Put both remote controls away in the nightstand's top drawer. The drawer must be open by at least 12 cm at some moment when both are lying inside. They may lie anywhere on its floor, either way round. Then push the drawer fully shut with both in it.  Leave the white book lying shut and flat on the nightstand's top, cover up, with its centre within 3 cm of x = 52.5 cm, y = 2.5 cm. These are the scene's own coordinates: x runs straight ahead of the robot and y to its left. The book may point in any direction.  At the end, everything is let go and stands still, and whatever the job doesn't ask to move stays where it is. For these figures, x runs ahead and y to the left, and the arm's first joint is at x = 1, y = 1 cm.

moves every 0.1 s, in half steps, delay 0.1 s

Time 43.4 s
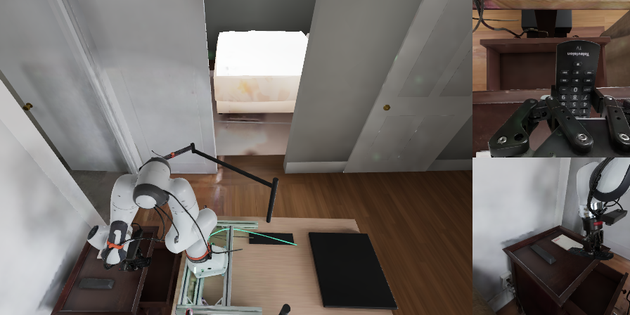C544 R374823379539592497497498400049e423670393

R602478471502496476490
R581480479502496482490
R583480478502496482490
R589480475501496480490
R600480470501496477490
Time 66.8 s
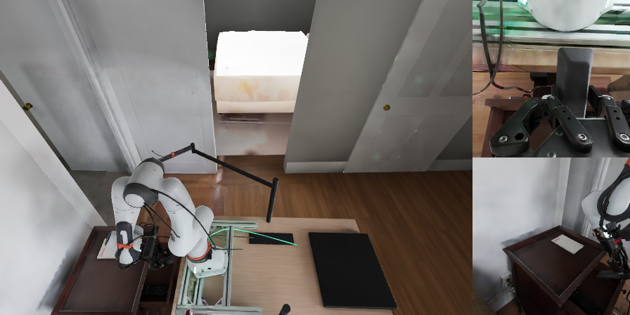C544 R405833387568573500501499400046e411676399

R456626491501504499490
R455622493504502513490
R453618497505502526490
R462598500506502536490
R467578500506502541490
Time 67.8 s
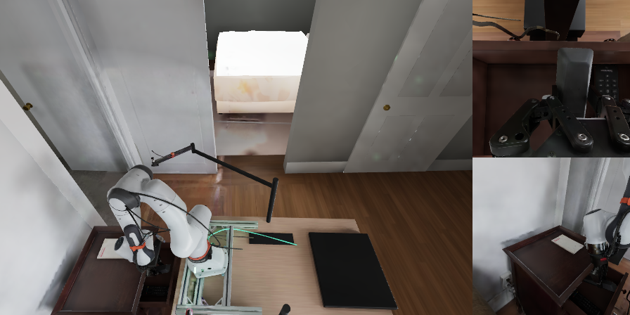C544 R389861387539592499500499400046e392692403

R489542491501502545490
R495558488500500541490
R500572489500500535490
R507562493501500521490
R511566503502500514490
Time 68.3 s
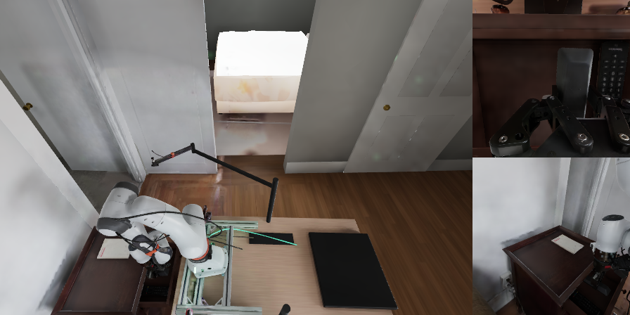C544 R385867385512599499499499400046e383699383

R505560512502502511490
R501556516500502511490
R501548516501502510490
R502542514501500507490
R504538513501498507490
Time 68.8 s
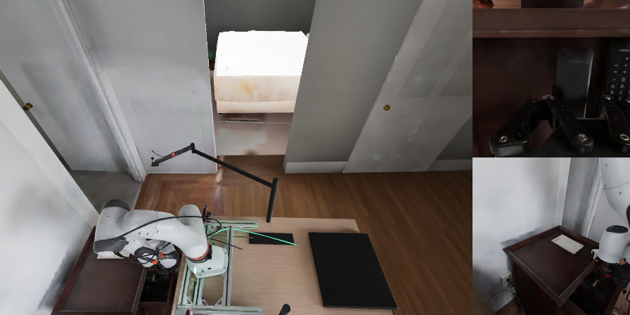C544 R386876384506600499498499400046e377713372

R502534511501498507490
R504532510501498507490e485550490
R504530510501498507490e483542511
R504530504500496506490
R506524503497498506490
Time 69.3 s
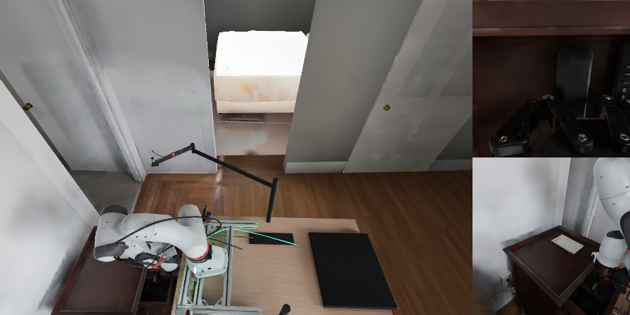C544 R386880385504600501498501400046e375719370

R505518506497498506490e485526531
R505512506
R505510506
R507508505e494520500
R507506505e496520490
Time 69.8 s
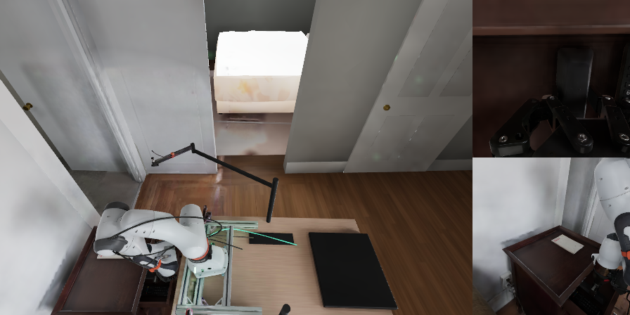C544 R386882385503600500498500400046e373721376

R508506503e498518486
R508504503
R503502503
Re502502485
R496496501e502500485
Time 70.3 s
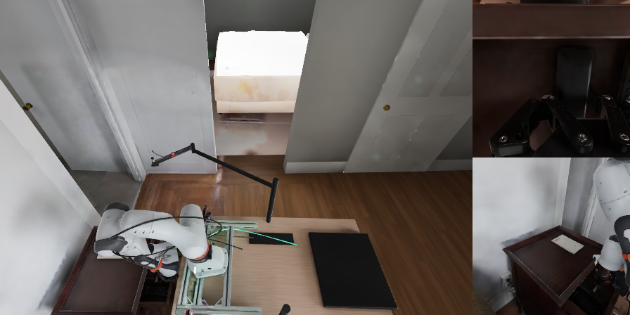C544 R387883385502600499498500400046e373723376

R496496501e502498485
R496496501
R497498497
R496498496e502500490
R496498496e503500489
R496498496
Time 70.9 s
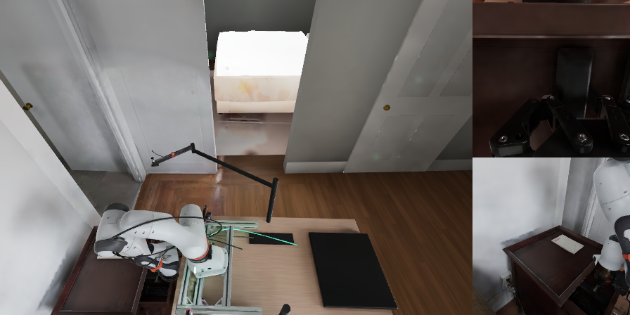C544 R387883386502600500499500400046e373723376

R497498497
R497498497e502500490
R497498497e502500490
R497498497e502500490
R497498497
hold
Re502500490
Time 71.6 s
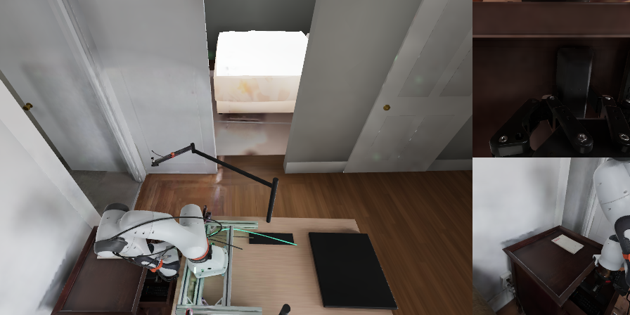C544 R387883386501600500499500400046e373723375

R499498499500500500517
R499498499500500500517
R499498501500500500517
R501498501500500500511
R503498503
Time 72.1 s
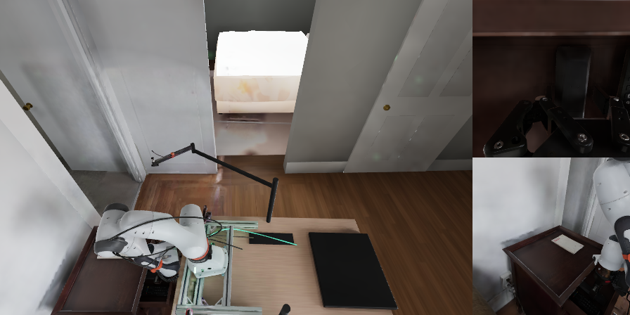C544 R386883385501600500498500400062e373723376

R503498503
R504498504
R506498503
R507500502
R506502500
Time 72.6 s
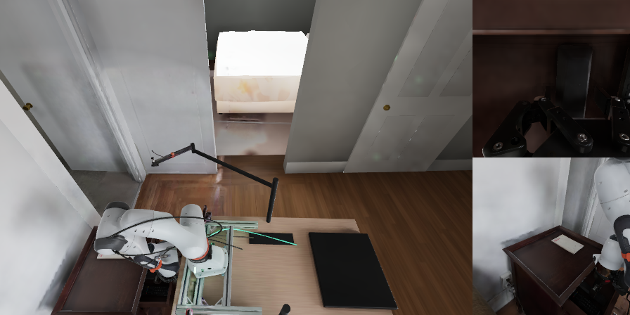C544 R386883386500600499499499400063e372722377

R506502500e502500490
R504502502e502500490
R504474502
R507446502
R507404502502500496500
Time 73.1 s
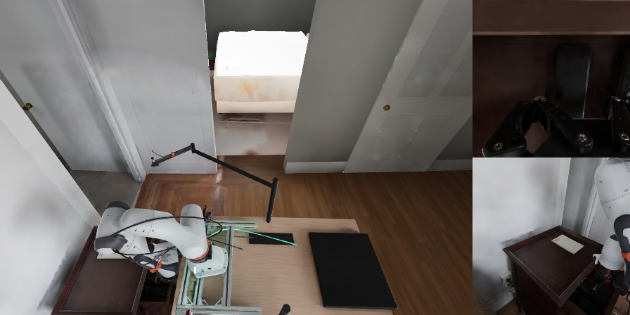C544 R386882385500600499499499400063e374720378

R508370503
R511346503502498493500
R513332502502498493500
R511326503502500493500
R508326506502502493500
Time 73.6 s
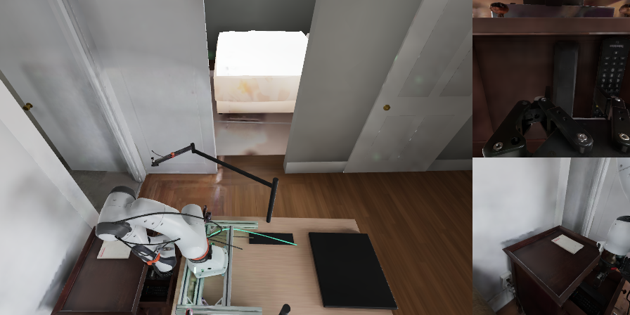C544 R386861386500600499498499400063e387697381

R482342519502516496520
R458358534500530497520
R444398549501540499517
R430434560503546497508e589462535
R434462553503538497500
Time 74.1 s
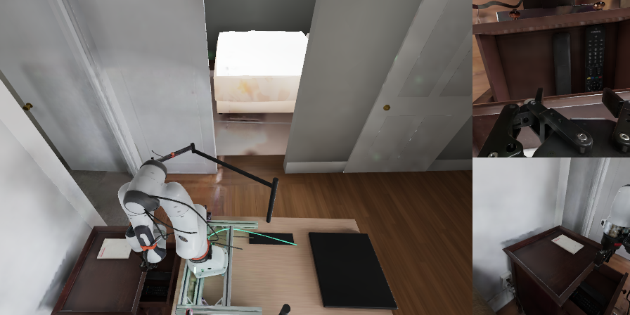C544 R379837389501600499486499401083e417672391

R429486547502536496500
R425500540500540494500
R431506529500536494500
R423510528499538493500
R418514535497542494500
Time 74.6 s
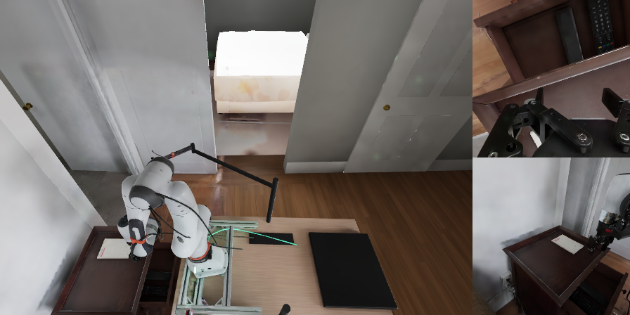C544 R367832398499600500464500407083e422670394

R425516534497538494500
R422520540499540493500
R419520542499544493500
R426520535499538493500
R419520537499540493500
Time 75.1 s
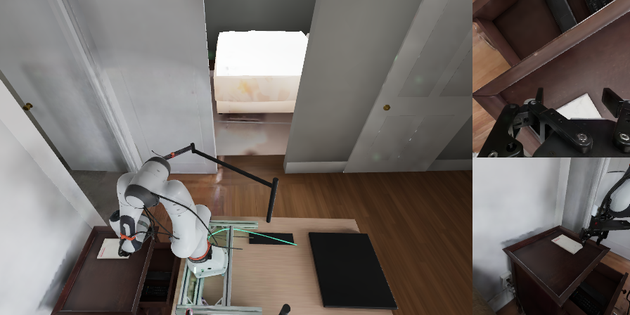C544 R355831405498600500444499417083e417672396

R415522538499542493500
R424520532499538493500
R419522534499540493500
R415522538499542493500
R424522532499538493500
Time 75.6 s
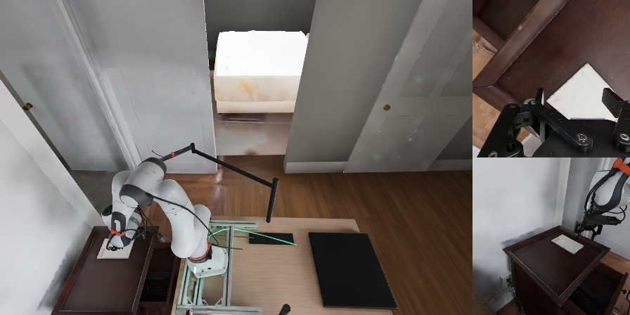C544 R342831413498600500427498432083e411676399

R419522537499540493500
R415522538499542493500
R424522532499538493500
R419522537499538493500
R415524538499542493500
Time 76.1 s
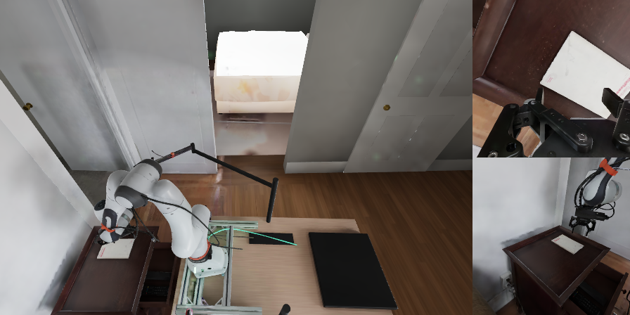C544 R329831420497600499413497450083e405680401

R425524534500538492500
R419524537500540492500
R415524538500542492500e440556515
R424524535499538493500e446552515
R421532538499538493500
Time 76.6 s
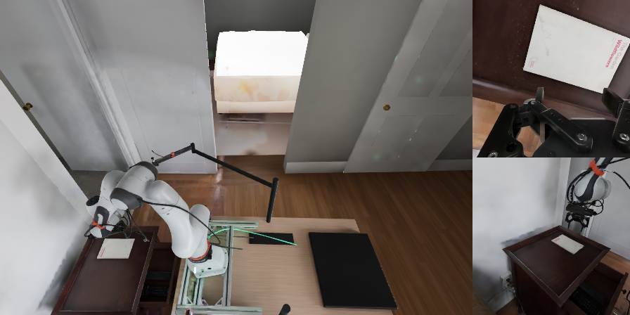C544 R316831427497600499404497472083e398685403

R421542544499538493500
R429544538499532493500
R441558530500524492500
R454568521500518492500
R464570514502512493500
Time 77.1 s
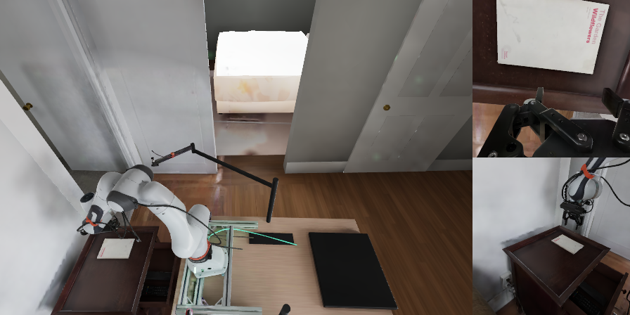C544 R305834433497600499401497488083e391693405

R471566510502510493500
R476558509500508494500
R477550508502508496500
R480544508502506496500
R481540506502506496500
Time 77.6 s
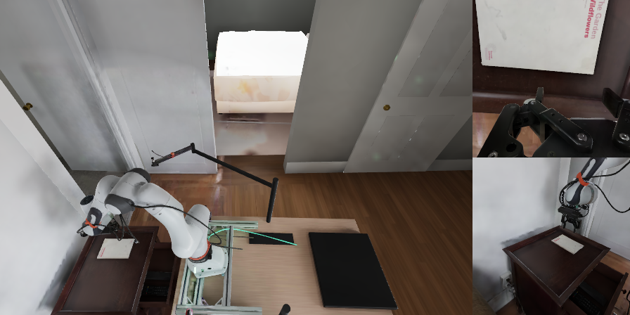C544 R302842434498600499400498491083e386699407

R481540506502506496500
R484540506502506496500
R484540506502506496500
R486534505502504496500
R487528504
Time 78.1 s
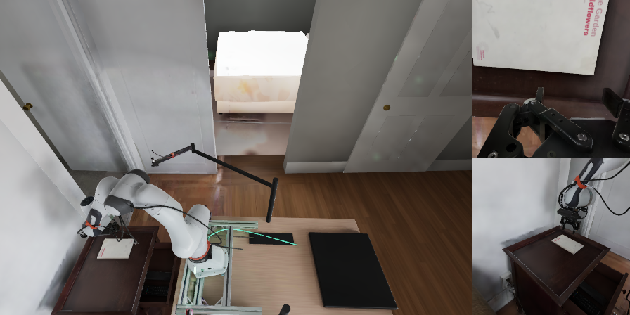C544 R301845435498600499400498492083e384702408

R490524504
R491522503
R491520503
R494520503
R497514500
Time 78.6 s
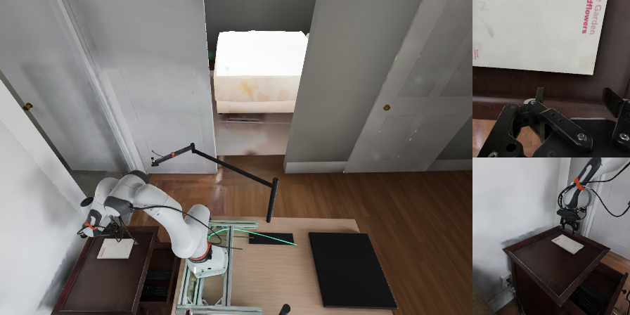C544 R299847436499600499400498492083e383704408

R499508499
hold
R501496499
R503494500
R504496502
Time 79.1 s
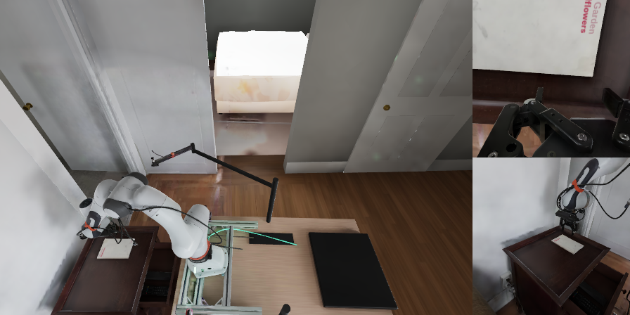C544 R299849435500600500400500493083e382706407

R506496500
R504496499
R504496499
R504496499
R504496499
R504496499
R504496499
R504496499
R504496499
R504496499
R504498499
hold
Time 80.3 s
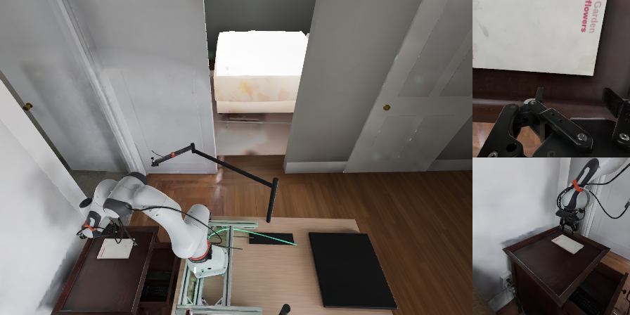C544 R299849436500600500400500493083e382706407

hold
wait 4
R500506500
R501512499500502500500
R501512499
R497516500
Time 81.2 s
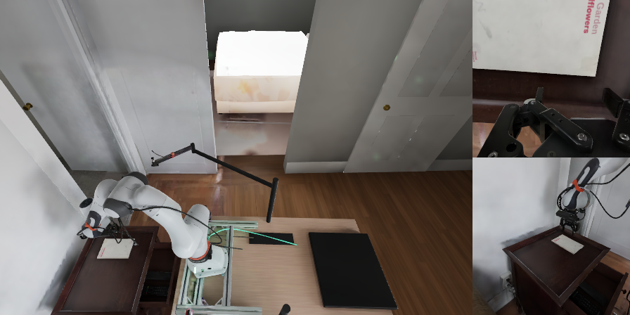C544 R300849435501600500400501493083e382706407

R494520500
R492524500
R490530501
R490534501
R489534502
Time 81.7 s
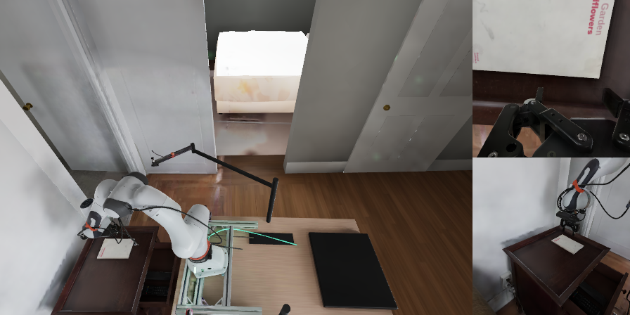C544 R301850435502600499400502494083e382706407

R484536504
R481536504501504504500
R477536505501504507500
R476534506501504507500
R474534505501502507500
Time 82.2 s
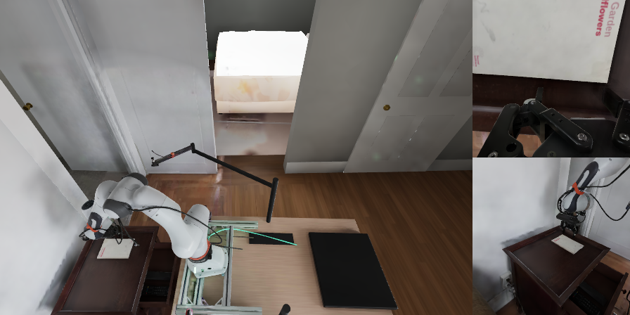C544 R302853435503600499400503494083e381707407

R474532505501502507500
R474532505501502507500
R474532505501502507500
R474530505500502506500
R474530505500502506500
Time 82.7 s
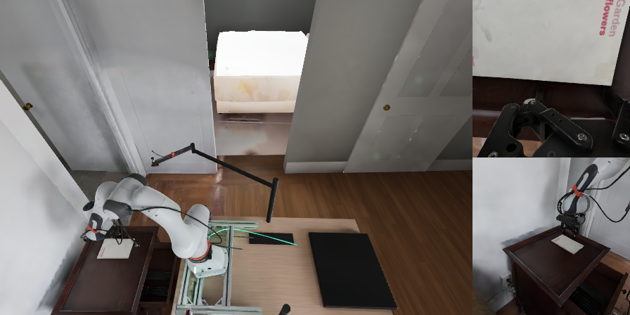C544 R302856435502600499400502494083e380709408

R474530505500502506500
R476534503500502506500
R500500500500500500500
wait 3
R500500497500502503500
R502502496
R500502492
R500502489
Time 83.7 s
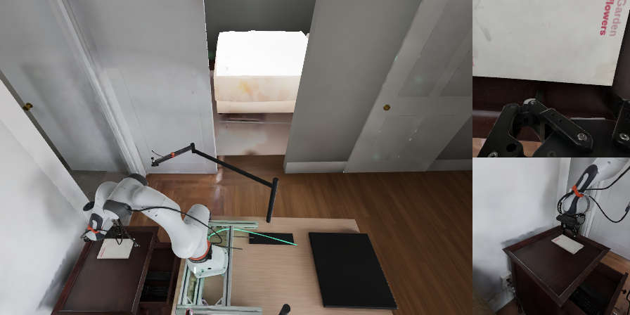C544 R303856435502600499400502494083e380709408

R499502484
R499502482
R500502473501502504500
R498502466503502506500
R500502459503502506500
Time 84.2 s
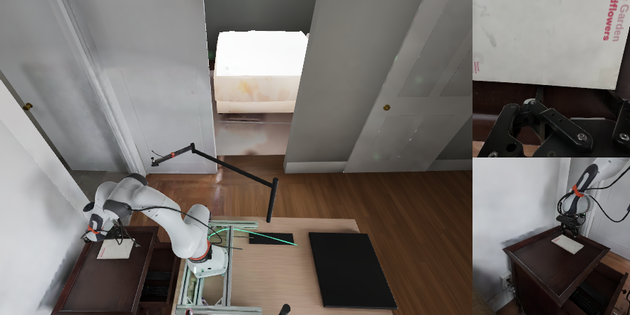C544 R304856433503600499400503493083e381708407

R500502456503502506500
R503502456
R503502459
R503502459
R501502460
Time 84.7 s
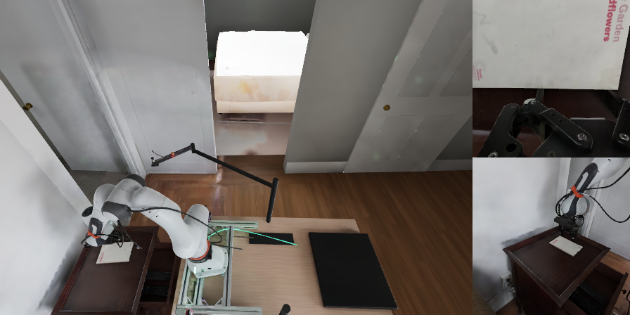C544 R305856425502600499400502493083e381706404

R500502459
R499502457
R499504457
R497504459
R497504459
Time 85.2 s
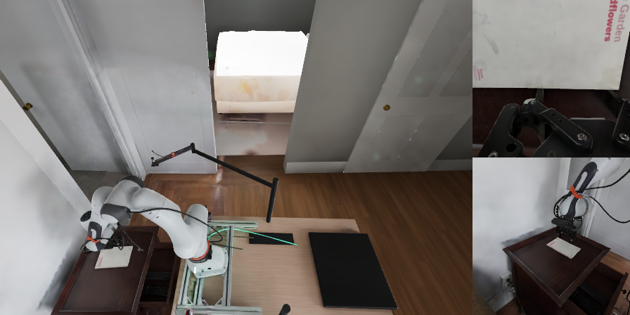C544 R306856418502600499400502493083e381705401

R497504459
R497504459
R496504457
R496504457
R494504459
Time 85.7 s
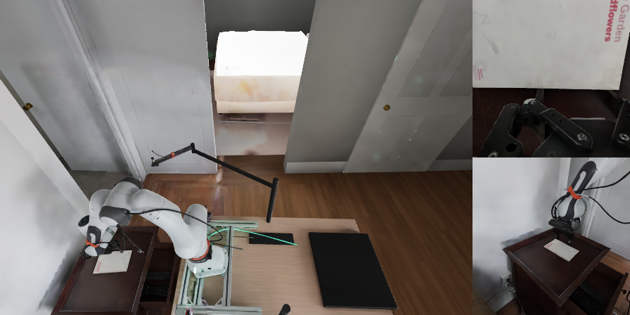C544 R307856411502600499400502493083e381704397

R494504459
R494504459
R494504470
R494502481
R493502490
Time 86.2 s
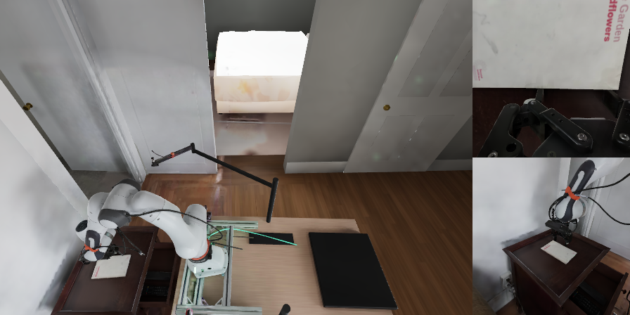C544 R307856405502600499400502493083e381703394

R493502495
R493498507
R492496515
R492494521
R492492527
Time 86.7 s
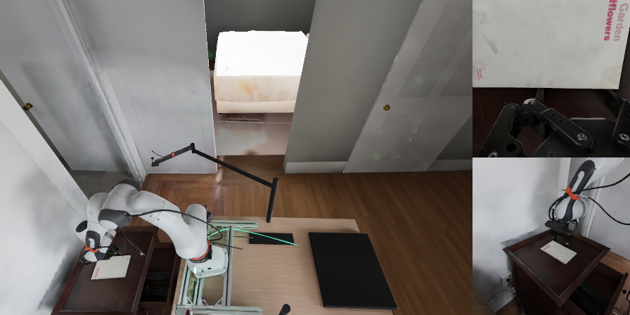C544 R307856405502600500400502493083e381703394

R492472524
R494454520
R495428513499500501460
R500410506500500500460
R506396503499498499460
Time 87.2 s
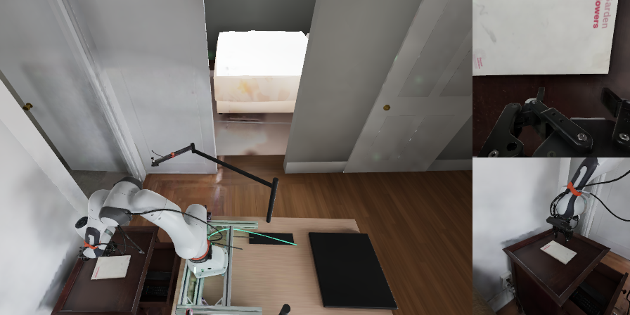C544 R305849408499600500400499495075e384699395

R507388502500498497460e558432504
R510404502500498497460
R511422503500498497460
R511454500500500497460
R511478500500500497469
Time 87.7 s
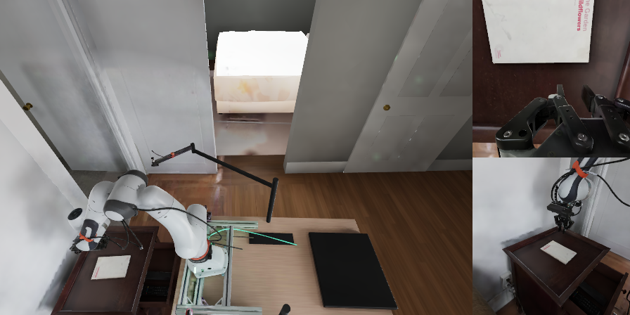C544 R305832408499600500400499495027e392689395

R507494499500500497478
R504500502500500497488
R501502501
hold
hold
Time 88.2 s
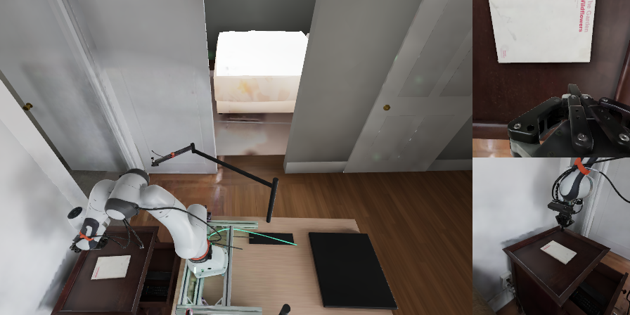C544 R306830408499600500400499494000e394688395

hold
R496498501
R494498500
R494498500
R494500500
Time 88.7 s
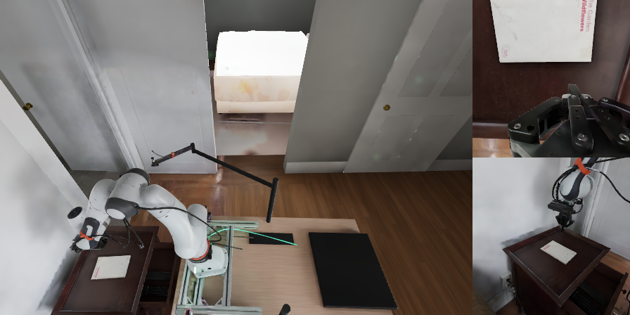C544 R307830408500600500400500495000e394688395

hold
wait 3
R506506492499498499500e499500499
R522514468499490496500e501498499
R549522430497480491500e507494499
R583532390493466487500e514486498
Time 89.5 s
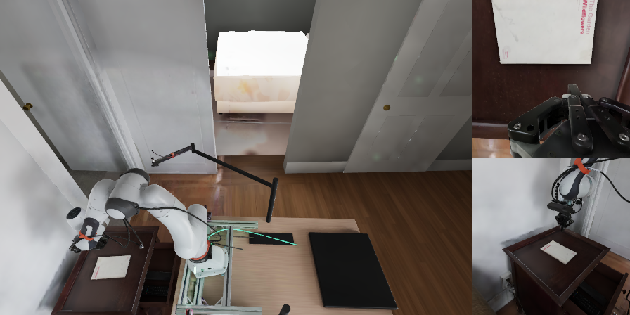C544 R307830406501600499400501492000e394688395

R620536356492454483500e523480498
R655530335491442481500e533470497
R688520326492430480500e544462495
R713506330494420481500e554454491
R735496345495414483500e561448487
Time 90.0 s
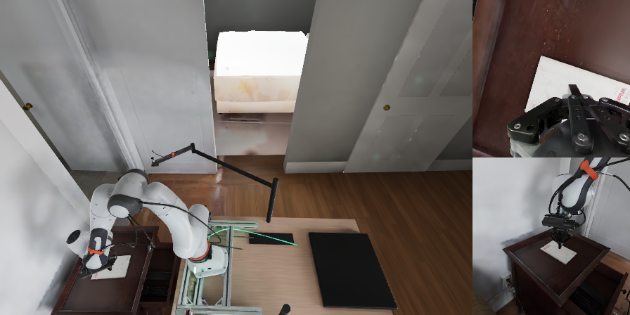C544 R330838375515599497410512459000e396686395

R751490371498408486500e569446483
R757486404499406487500e572446480
R753486440500406489500e573448479
R739488472502408490500e573452476
R719492501503412492500e570456473
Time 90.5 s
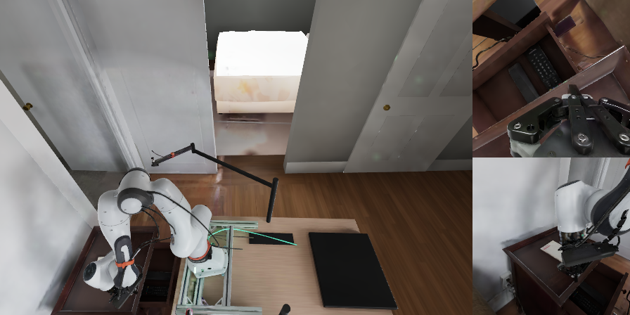C544 R375838349526596508449520416000e404679392

R692494521505420493500e565460473
R659496536504432496500e560466474
R620498539503446497500e552472476
R579498533501462499500e540478482
R542500521497476500500e529486487
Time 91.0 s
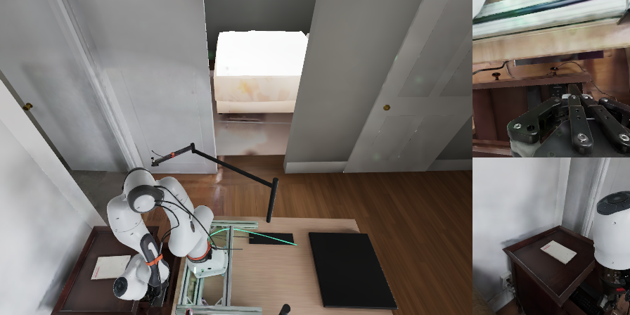C544 R408837351524594523491526404000e412674389

R518500511494486500500
R508500503494492500500
R506500497493494498500
R507502496493496498500
R507502496493496498500
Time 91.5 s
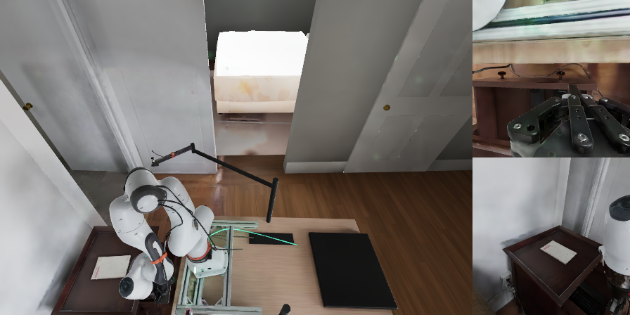C544 R410837353522594526498527404000e414673388

R507502496494498500500
R506500497
hold
hold
hold
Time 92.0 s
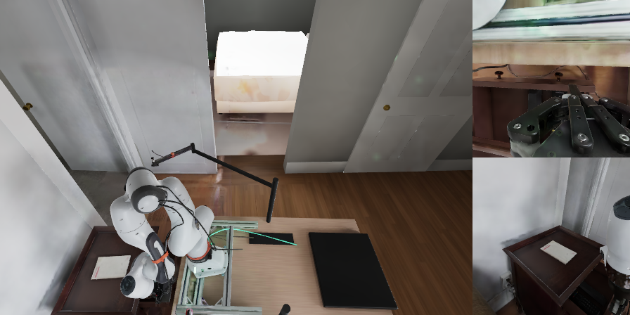C544 R411837353522595524500525403000e415673388

hold
R509526497499502496500
R517552498497502491500
R524578497496504487500
R533598489495506483500
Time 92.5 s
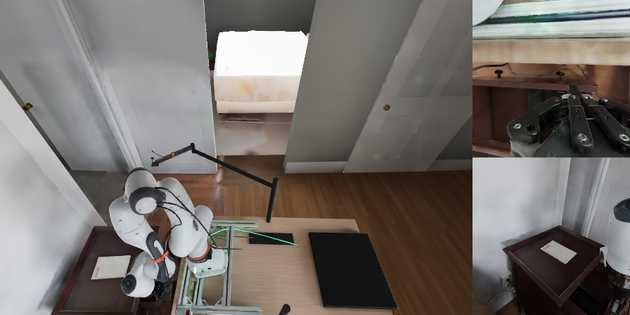C544 R411840354521595524500524403000e411675387

R535598484495508483500
R530606486496508484500
R525612488496506487500
R519610491497504491500
R516606494500504494500
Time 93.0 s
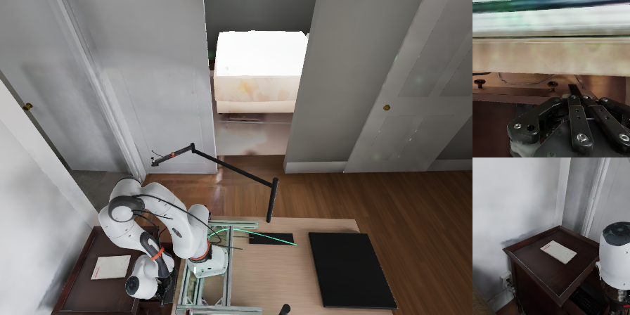C544 R414854353528594519500519402000e392689389

R511582498
R506560500e449570495
R472540502505502506500e472538493
R440528509509498516500
R447524514509498516500
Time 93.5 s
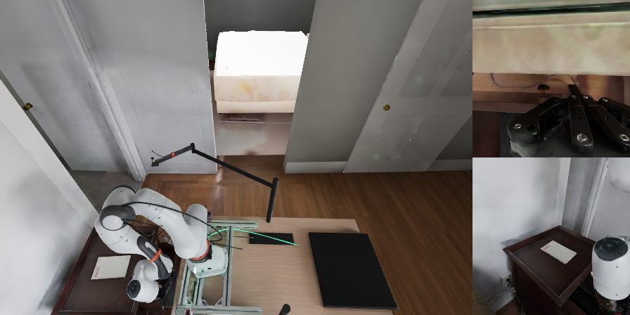C544 R413863350529594517500517402000e383700387

R433522519513496523500
R410520521516494532500
R407518521516494532500
R389518521518492540500
R379516522521490549500
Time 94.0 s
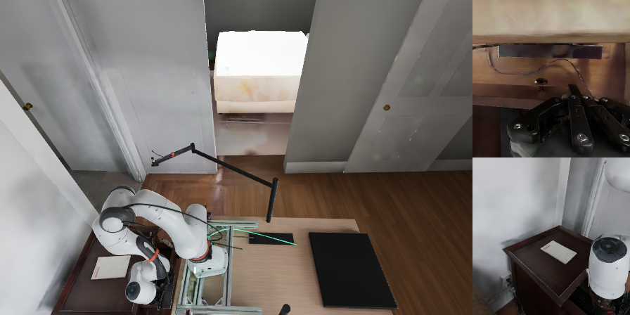C544 R405864350519596519500519402000e383699384

R376518522522488556500
R375518521523486560500
R382520520522486562500
R386520518522486562500
R390528517519486562500
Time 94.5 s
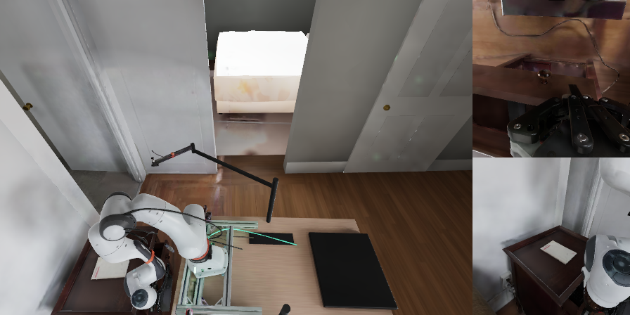C544 R389866351489595528502528404000e385698376

R395536516518484560500
R403544513515488552500
R416550512511490541500
R429552509509492533500
R440546509506494524500
